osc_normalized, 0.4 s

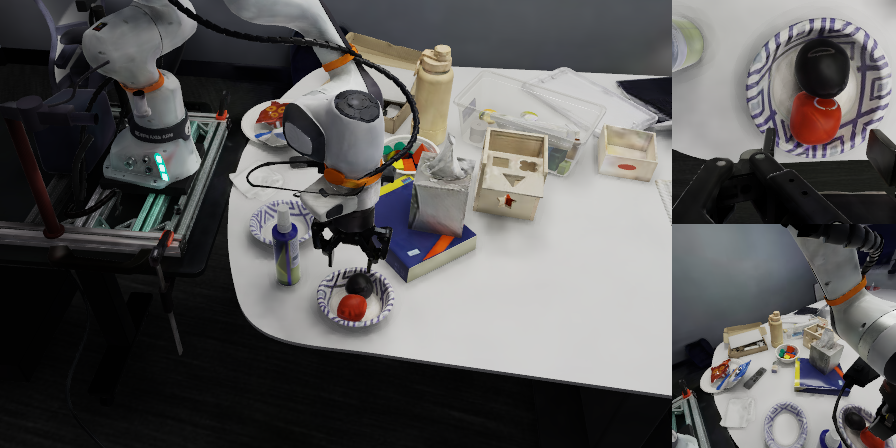R 453 -347 132, -2 0 -100, 99 -11 -2, 68. Camera 505 -1120 969, -7 72 -69, 99 10 0

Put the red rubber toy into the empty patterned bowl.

[0.013, -0.059, -0.048, -0.001, -0.008, -0.042, -0.55]
